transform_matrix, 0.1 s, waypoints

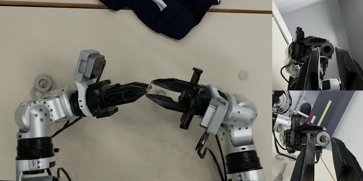R 308 -23 165, 19 91 38, 84 -34 41, 18. L 309 -3 165, 12 -92 38, -29 33 90, 18. Camera 241 10 683, 13 0 -99, -3 -100 0
right matrix: -0.502 0.845 0.186 0.308 -0.242 -0.343 0.907 -0.023 0.831 0.410 0.377 0.165; gripper: 0.018
left matrix: 0.949 -0.291 0.123 0.309 0.220 0.329 -0.918 -0.003 0.226 0.899 0.376 0.165; gripper: 0.018

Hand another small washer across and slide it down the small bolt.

right matrix: -0.500 0.846 0.187 0.308 -0.239 -0.342 0.909 -0.023 0.833 0.410 0.373 0.164; gripper: 0.031
left matrix: 0.949 -0.290 0.127 0.309 0.222 0.323 -0.920 -0.003 0.226 0.901 0.370 0.165; gripper: 0.000
